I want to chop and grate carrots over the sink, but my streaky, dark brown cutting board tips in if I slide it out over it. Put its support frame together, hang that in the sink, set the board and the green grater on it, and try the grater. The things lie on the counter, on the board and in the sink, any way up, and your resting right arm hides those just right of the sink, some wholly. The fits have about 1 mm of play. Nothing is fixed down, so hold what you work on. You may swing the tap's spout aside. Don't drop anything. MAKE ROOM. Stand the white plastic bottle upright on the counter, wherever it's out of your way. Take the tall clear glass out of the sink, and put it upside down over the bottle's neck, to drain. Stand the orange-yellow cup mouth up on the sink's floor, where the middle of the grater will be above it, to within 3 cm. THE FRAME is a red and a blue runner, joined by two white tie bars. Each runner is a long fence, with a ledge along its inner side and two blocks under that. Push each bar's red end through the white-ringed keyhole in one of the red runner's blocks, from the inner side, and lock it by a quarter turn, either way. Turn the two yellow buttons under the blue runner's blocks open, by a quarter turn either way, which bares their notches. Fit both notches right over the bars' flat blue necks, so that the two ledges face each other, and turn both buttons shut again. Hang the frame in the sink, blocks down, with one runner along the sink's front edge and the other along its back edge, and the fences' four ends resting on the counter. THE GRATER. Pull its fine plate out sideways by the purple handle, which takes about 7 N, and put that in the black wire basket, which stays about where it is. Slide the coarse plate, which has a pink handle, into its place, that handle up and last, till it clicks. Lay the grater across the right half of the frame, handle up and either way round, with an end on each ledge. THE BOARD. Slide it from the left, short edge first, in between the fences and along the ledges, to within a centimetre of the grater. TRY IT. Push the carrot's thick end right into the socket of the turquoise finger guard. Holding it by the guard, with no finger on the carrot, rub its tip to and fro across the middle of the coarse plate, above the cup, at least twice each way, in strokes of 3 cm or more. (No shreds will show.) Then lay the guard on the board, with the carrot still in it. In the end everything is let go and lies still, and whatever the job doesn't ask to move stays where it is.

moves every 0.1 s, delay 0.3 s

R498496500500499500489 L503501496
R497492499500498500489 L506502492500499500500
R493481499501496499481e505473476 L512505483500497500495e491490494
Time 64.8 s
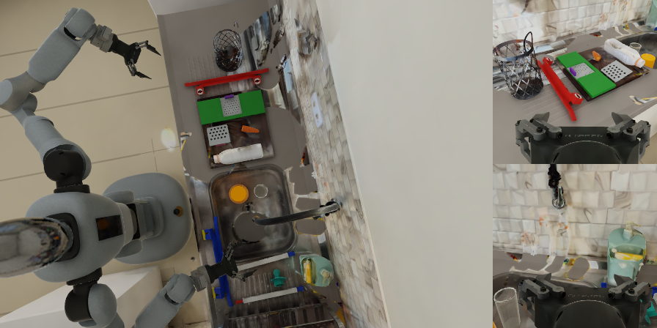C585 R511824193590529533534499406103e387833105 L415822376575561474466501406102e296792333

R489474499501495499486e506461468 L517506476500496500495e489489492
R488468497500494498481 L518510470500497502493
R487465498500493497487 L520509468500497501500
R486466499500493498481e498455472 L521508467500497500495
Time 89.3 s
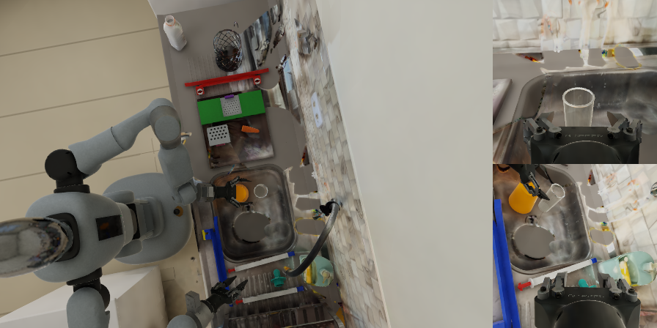C585 R498817173561571536578438489051e391772079 L510864254590543501501500400088e434764315

L505502502
L510505502
L514507503e496516508
L515507503e495518509
L513506504
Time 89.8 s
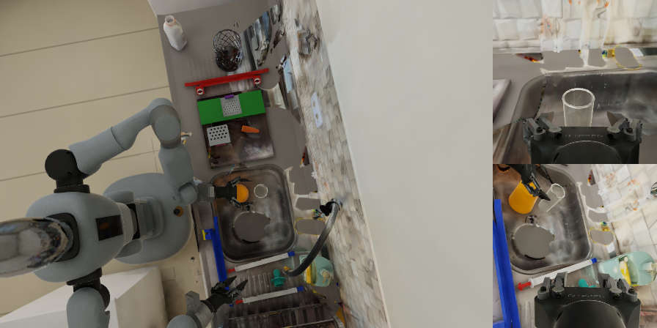C585 R498817173561571536578438489051e391772079 L512865254590543501501500400088e433766315

L511504501
L509504501
L507504500
L506503499
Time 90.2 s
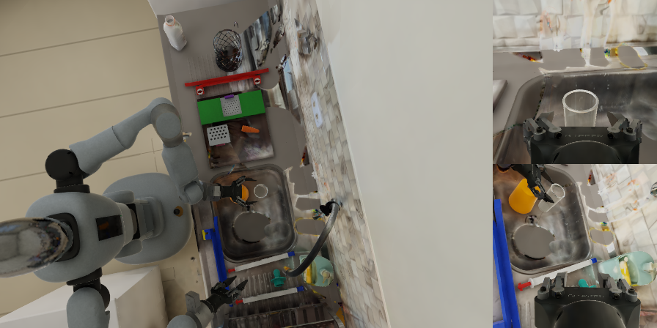C585 R498817173561571536578438489051e391772079 L517867255590543501501500400088e432770317

L504502499
L504502499
L505503499
L505503499
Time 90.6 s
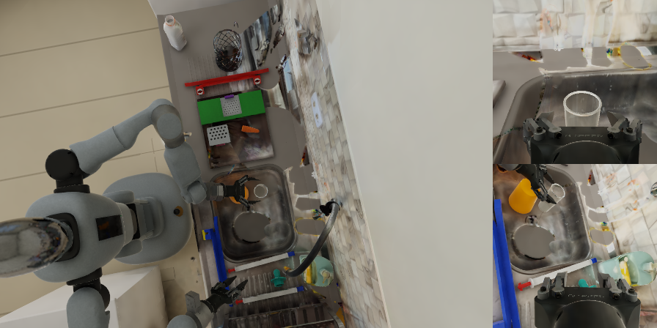C585 R498817173561571536578438489051e391772079 L520868256590543502502500400088e433772317

L503501498500500500460
L501501498500500500460
L499501498500500500460
L499501500500500500460
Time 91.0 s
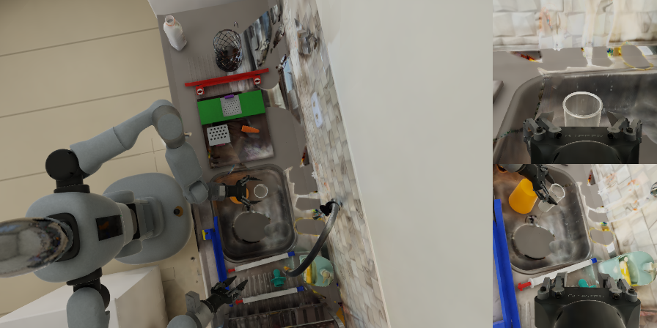C585 R498817173561571536578438489051e391772079 L521869256590543502502500400084e433772316

L499501499500500500460
L499500499500500500460
L500500499500500500460
hold
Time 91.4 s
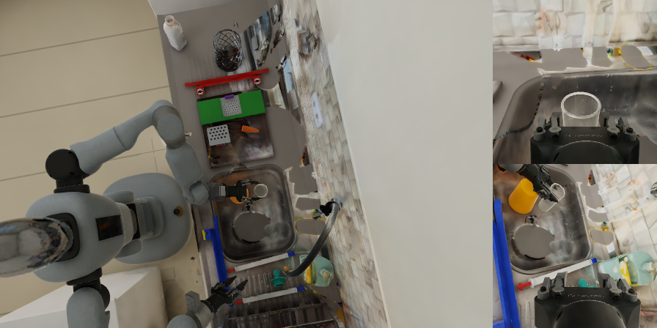C585 R498817173561571536578438489051e391772079 L522869256591542502502500400057e433773316

Le498503503
Le498503503
hold
L500500502
hold
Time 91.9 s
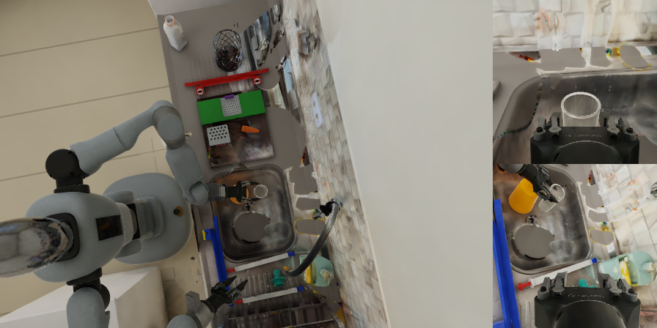C585 R498817173561571536578438489051e391772079 L521869255591542501502500400057e433773316

hold
hold
hold
hold
hold
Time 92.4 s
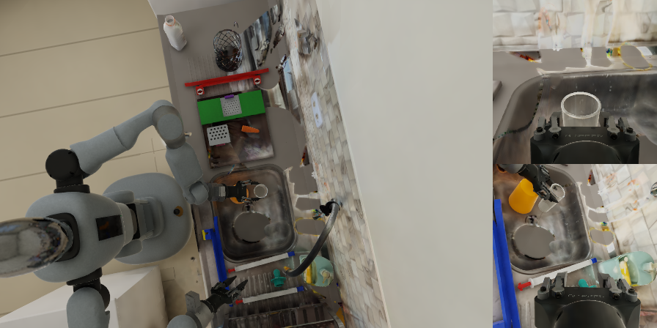C585 R498817173561571536578438489051e392772079 L522869255591542502502500400057e433773316

R500495502501500501509 L500496500
R500491504501499501509 L500491500
R501480509501498502517 L500480499
R503473511501498503512 L501470498
R505467515502497503518 L502464497
R505467517502497504512 L501464497
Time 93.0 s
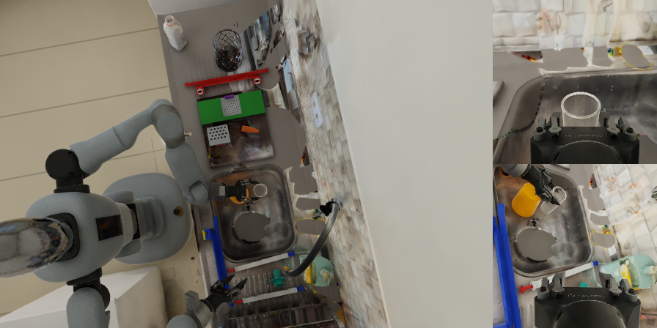C585 R496814176558572538580441491061e394771080 L521867256590543503502501400057e432771318

R505469520502497504518 L500463497
R505471522502497505512 L500463498
R504475524502497507518 L498465503503502498490
R506477525502496507512 L496467508505503497490e487482514
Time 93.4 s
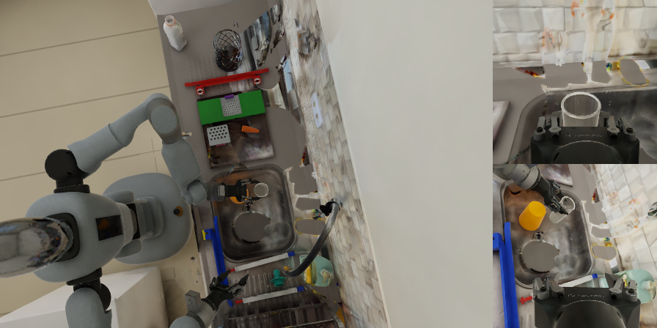C585 R496804183552574543584445494078e402769082 L521855256590543503502501400057e430764320

R506485527503495507508 L492472516508504496490e485483516
R505491530504495508500 L490474520510504495490
R504500531505495509500 L489476522512504494490
R504506531505495509500 L488477523512504494490
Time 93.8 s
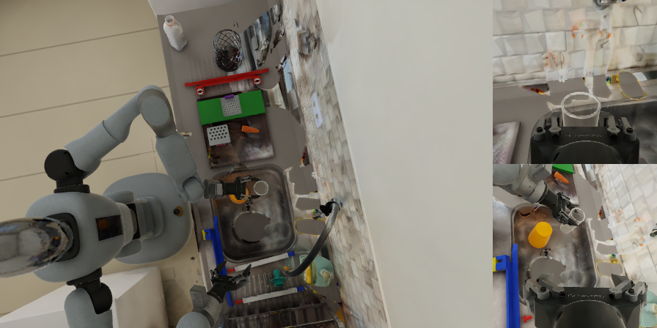C585 R496796195541577549589454498096e413757087 L520843259591540502500506400057e426756325

R504514528504496508500 L487481526512504495490
R504518527504496508500 L486484527513504495490
R503523525504496508500e518494514 L485488529513503495490e481492516
R504526522504497507500e516495514 L484490530513503495490e480495516
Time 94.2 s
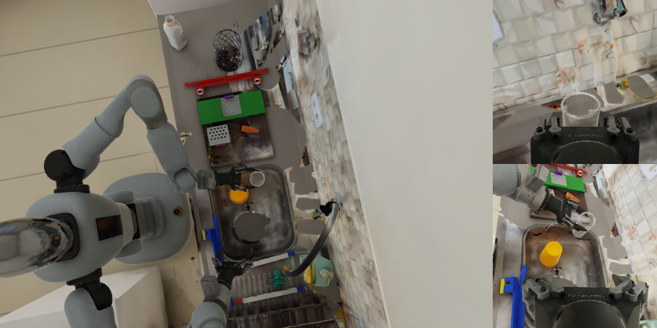C585 R496797208526578557594466504097e423753093 L516833269595532503496523403057e420749330

R504529518503498506500 L484492531513503495490
R504530518503498506500 L485492530514503495490
R503532517503497506500 L485492531514502495490
R503532516503498506500 L484492531514501494490
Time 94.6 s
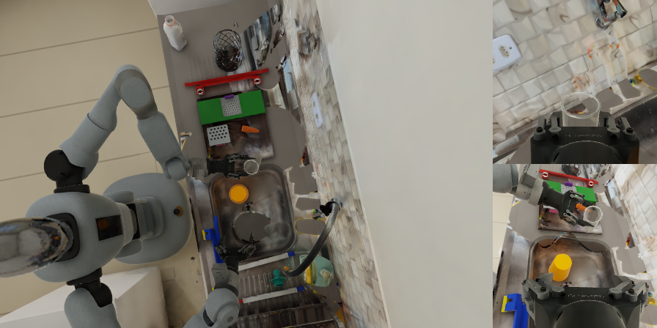C585 R495806219515576563596475508097e430752099 L511829281597524504494542409057e412745336

R504533515503499506500 L484493531514501494490e480502515
R504533515503498505500 L484494531514501495490e476504518
R504534514503498505500 L484493533514500495490
R504534513502499505500 L484492530515500495490
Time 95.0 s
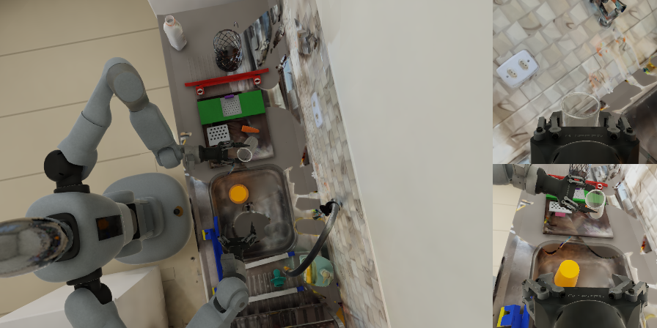C585 R495818227506574567598482512097e437755104 L505825294599515505495560420057e406742340

R504535512502499505500 L484492530515500495490
R503534512502499504500 L484492531515500496490e467507519
R504535511502499504500 L484492532515499496490e460511523
R503535511502499504500 L483491534515498495490
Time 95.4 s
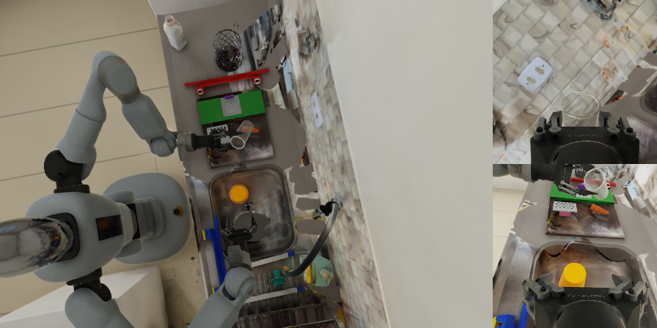C585 R495831233498572570598488515097e443760109 L498823306600506507500576434057e397743346

R504536510502500504500 L484490531515499495490
R504536509502500504500 L484491532516499495490e464508514
R504537509502499504500 L484491532516498495490e457513516
R504537508502499504500 L483492535516497495490
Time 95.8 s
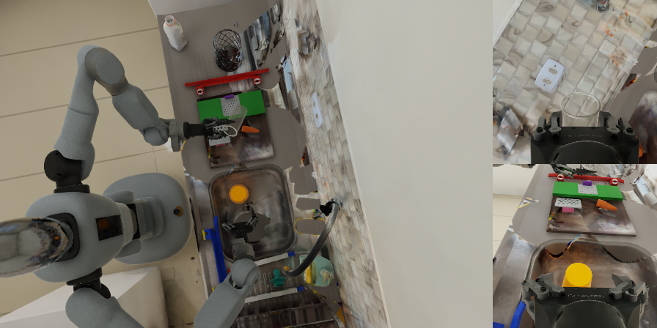C585 R495844239493569572598493517097e448766115 L491820318600499508505588452057e385745352

R504535507501500504500 L484489531516498496490
R504534506501500503500e506525514 L483490532517498496490e468503506
R504525505e503521510 L482490531517498496490e464506507
R504518503501501502500 L482491535516496496490
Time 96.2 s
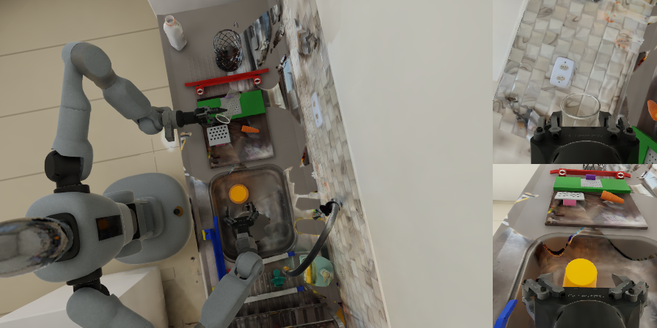C585 R495858243487566574598497519097e452774121 L484817330599490508511596474057e373748356

R505507501 L483488531517497496490
R505503499 L483489530518497497490e486495500
R504500498 L482490530518497497490e481498501
R503499498 L481490532517496497490
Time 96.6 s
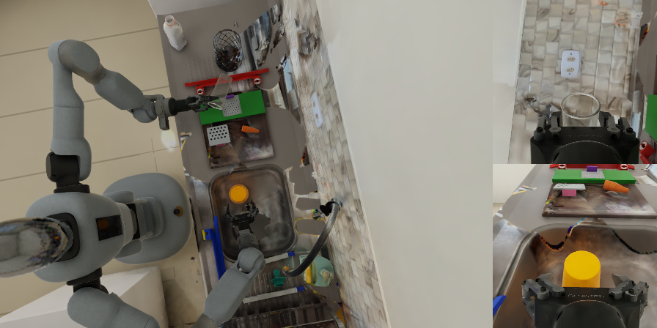C585 R494866246485564575598500520097e454781125 L476814342598483509517598497057e364747358

R503500498 L482490531518496497490
R503500499 L482489530518496497490e489497499
R503500499 L482489530518496498490e484499500
R502500499 L481489531518495498490
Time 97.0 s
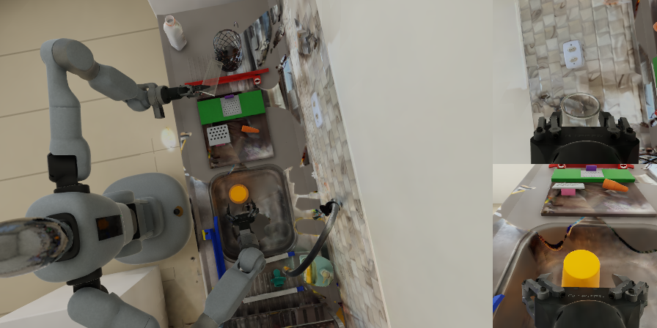C585 R495867246485564575598500520097e454781125 L468811354597477508520595522057e360745357

L481489530518495498490
L481489530518495498490
L481489531518494498490e477504500
L481489531518494498490
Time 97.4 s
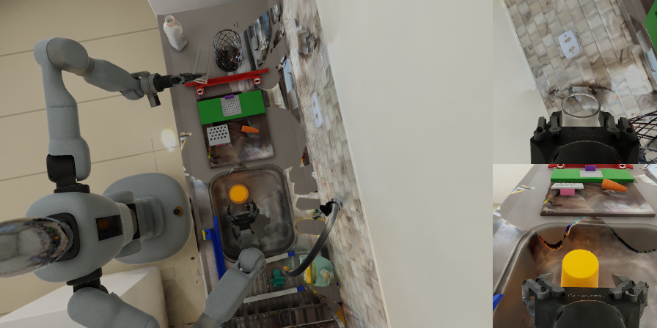C585 R495867245485564575598500519097e454781125 L461807365596472508521586546057e356744357

L481490531517493499490
L481488531518493498490
L480489530518493498490e477507499
L479490531518493499490
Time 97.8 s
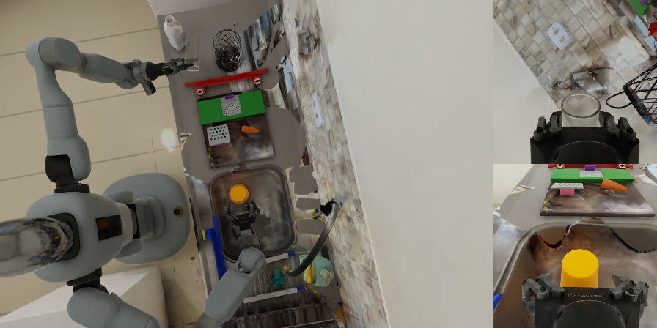C585 R495867245485564575598500519097e454781125 L453804377595469508518572568057e349745357

L479489533516495500490
L488491521509497500490
L496495508505496499490e441531490
L492494510509494498490e413558481
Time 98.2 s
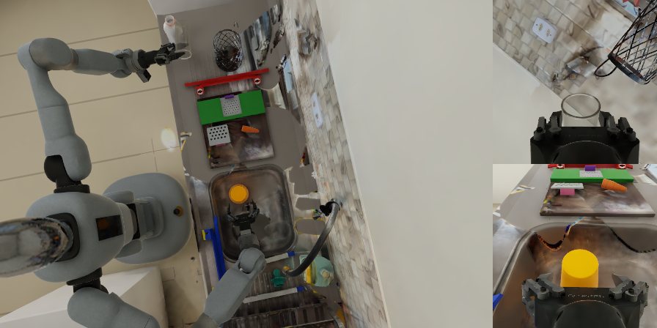C585 R495867245485564575598500519097e454781125 L445801388593465508513553584057e341748357

L484491523515490497490e406574474
L478491532520487497490e414583470
L475496541523485497490e427590470
L474500547523483497490e444592471
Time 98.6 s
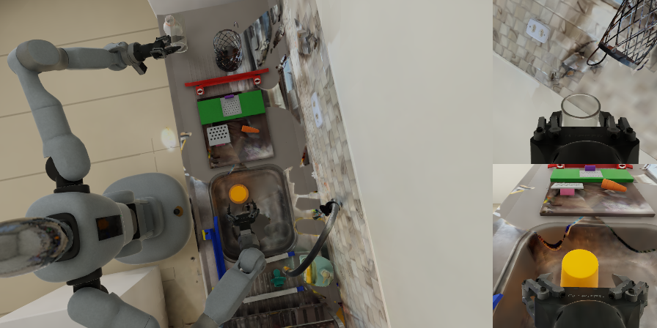C585 R495867245485564575598500519097e454781125 L442798392594466507510545589057e329752354

L478506550521483497490e465589477
L483508548517485497490e484575483
L489506537511489498490e498549491
L493502526507493498490
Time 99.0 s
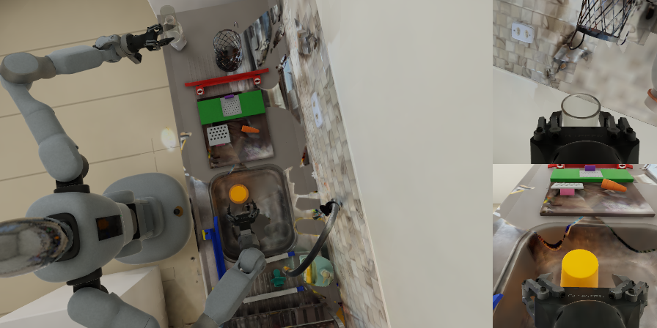C585 R495867245485564575598500519097e454781125 L436795402592463509500523597057e311769348

L495501518505495499490
L496502517504495500490
L497501514504496499490e502520496
L496501512503497499490e502521495
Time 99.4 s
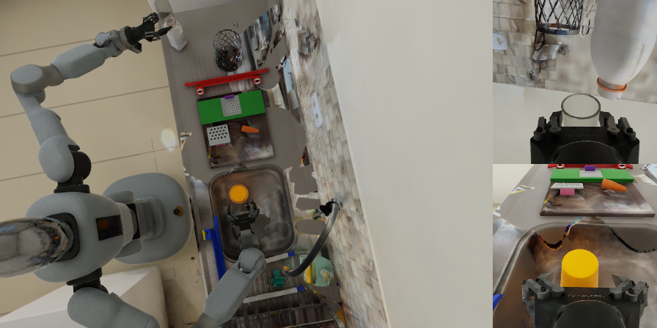C585 R495867245485564575598500519097e454781125 L432798414590459514487507599057e308789344

L496501510
L497500509501498499490
L498501507502498500490e502517494
L498500508502498500490e502521492
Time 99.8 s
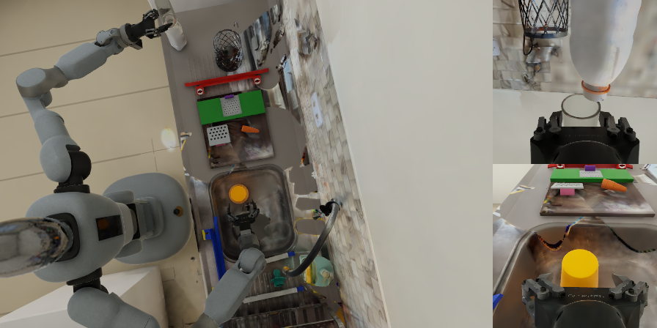C585 R495867245485564575598500519097e454781125 L432798418590458515484503599057e309795343

L496497510502497498490
L497498507
L498500503e500511495
Le500510495
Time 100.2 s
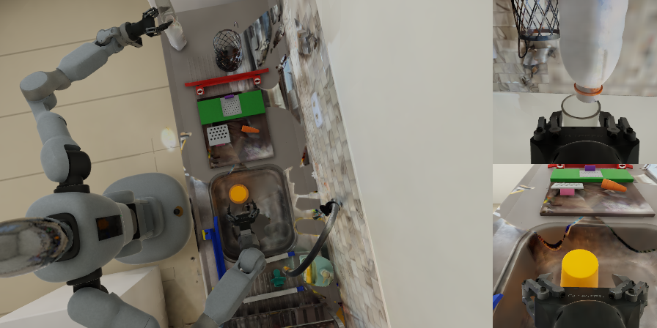C585 R495867245485564575598500519097e454781125 L431799420589458516482500598057e310800341

L497498503
L498498503
L499498502
hold
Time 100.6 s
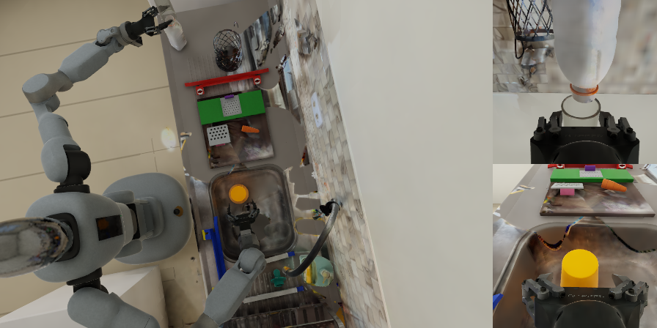C585 R495867245485564575598500519097e454781125 L431799421589458516482499598057e311803340

hold
hold
hold
hold
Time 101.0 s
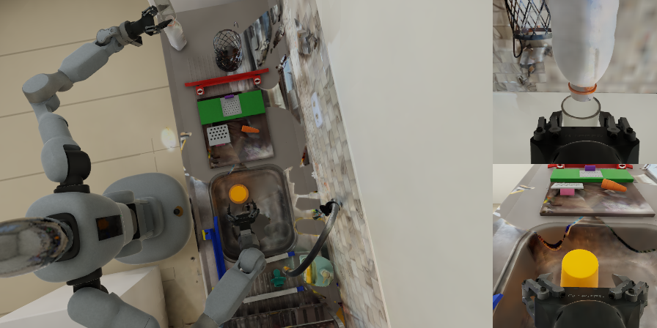C585 R495867245485564575598500519097e454781125 L431799421589457517481499598057e311804340

L499502500
L497504500
L496506499e500517491
L496507500e501522488
L497504501
L499504501
L500506500e505517492
L500505500e506521490
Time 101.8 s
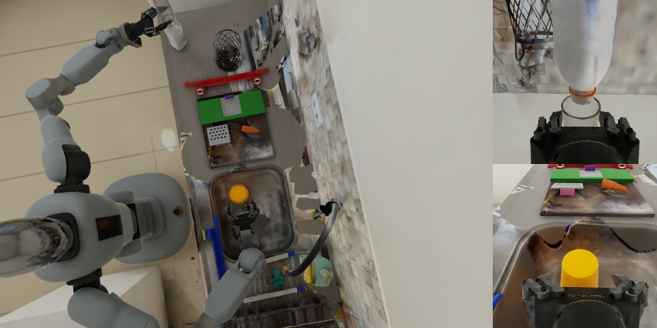C585 R495867245485564575598500519097e454781125 L430801421589457517481500598057e311809337

L498502502
L499502501
L500506500e506514493
L500505499e507517491
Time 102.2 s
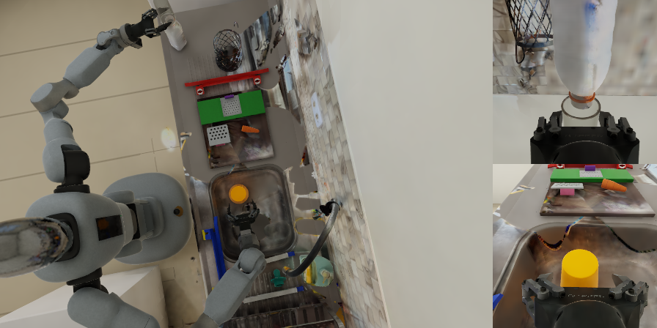C585 R495867245485564575598500519097e454781125 L429803421589457517481500598057e313815335

L499503501
L500503501
L500506500
L500505499e507513493
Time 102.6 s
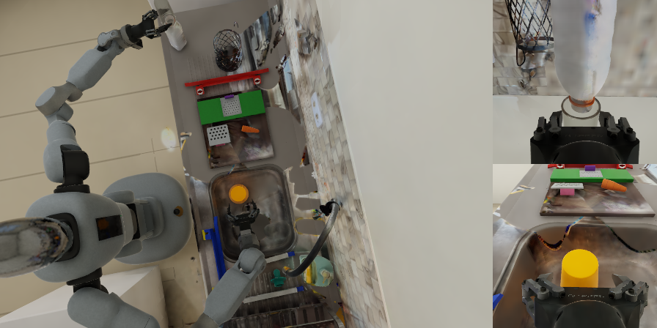C585 R495867245485564575598500519097e454781125 L429805421589457517481500598057e315820333

L500505499e508515492
L499503501
L500504501
L500504500
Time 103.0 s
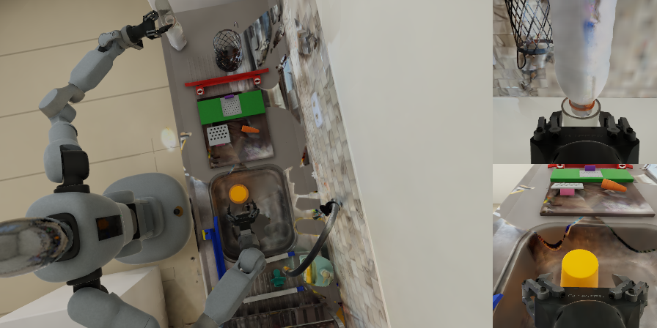C585 R495867245485564575598500519097e454781125 L430807421589458517481499598057e317822332

L500505499e507510494
L501506499e508512493
L499505501
L500503501
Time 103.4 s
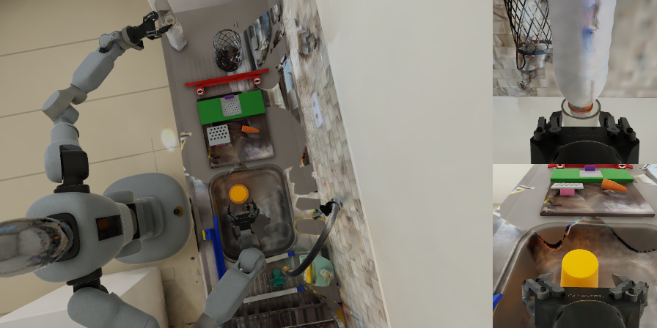C585 R495867245485564575598500519097e454781125 L429809421589457517481499598057e318825331

L500504500
L500506499e506508496
L500507499e508510495
L499503501
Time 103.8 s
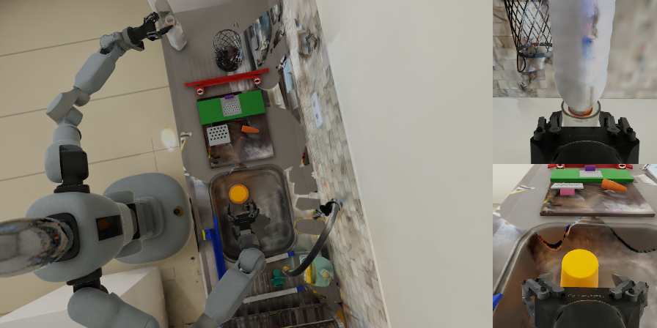C585 R495867245485564575598500519097e454781125 L429810422589457517481500598057e321828329

L500503501
L501504500
L501506499
L500505499e506507496
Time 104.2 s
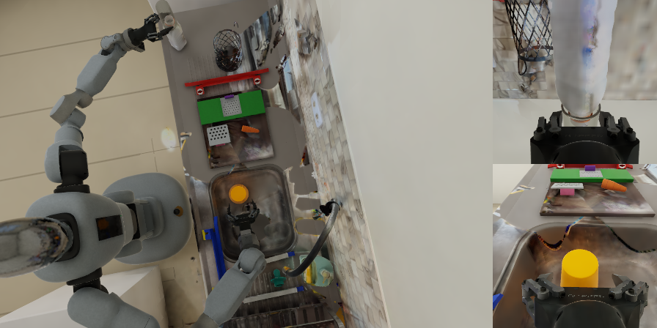C585 R495867245485564575598500519097e454781125 L429812421589457517481500598057e323830328

L500505499e507508495
L499505501
L500507500
L500506500
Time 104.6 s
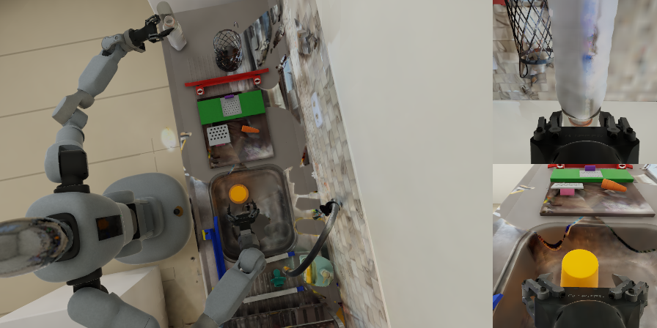C585 R495867245485564575598500519097e454781125 L430814421589457517481499598057e325831327

L500507499
L500508499e506506496
L501510500e508507496
L500500500
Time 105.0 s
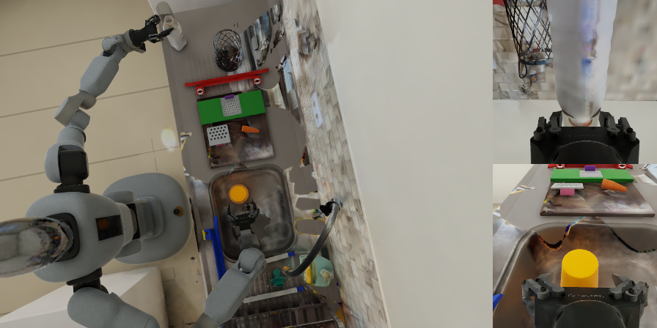C585 R495867245485564575598500519097e454781125 L429815422588457517481499598057e326833327

L500500500500500500490
hold
L501502499
L500502499
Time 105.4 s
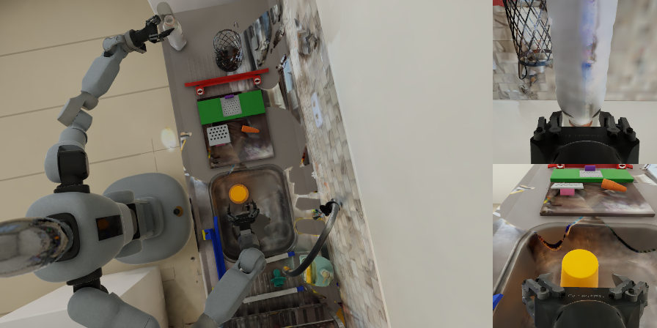C585 R495867245485564575598500519097e454781125 L429816422588456517481499598057e328834326

L500502499
R499503504 L500502500500500500530
R497507507 L500502500500500500530
R495511512 L501501500500500500527
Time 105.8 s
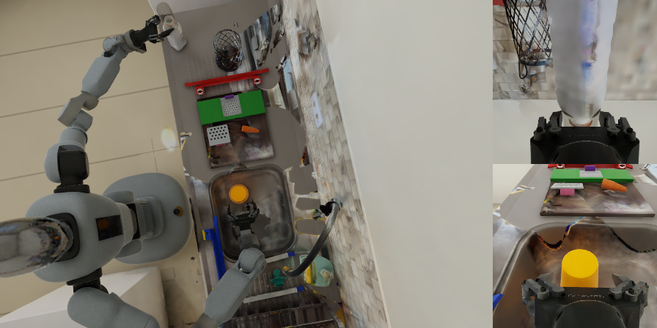C585 R495867245485564575598500519097e454781125 L429816421588456517481499598057e328834326

R495512513499499500500 L500499500500500500510
R496510511
R498508509 Le506505497
R498508507 Le507506496
